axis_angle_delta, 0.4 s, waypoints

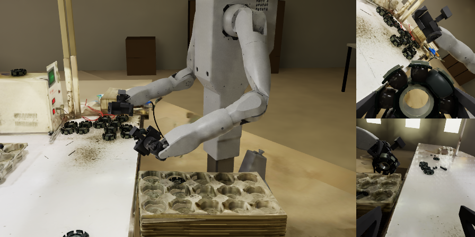R 563 -101 228, 31 95 2, 95 -31 11, 90. L 538 195 197, 3 -100 -9, -68 -9 72, 82. Base. Head 0 63. Camera 1012 1686 858, -38 -86 -34, -92 40 0

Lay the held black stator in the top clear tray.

right position: -0.5 -8.5 -5.0; rotation: -0.76 0.54 -0.37 22.1; gripper: 9.0
left position: -3.5 7.0 -3.0; rotation: 0.93 -0.35 -0.08 22.5; gripper: 6.6
base: 0.0 0.0 0.0
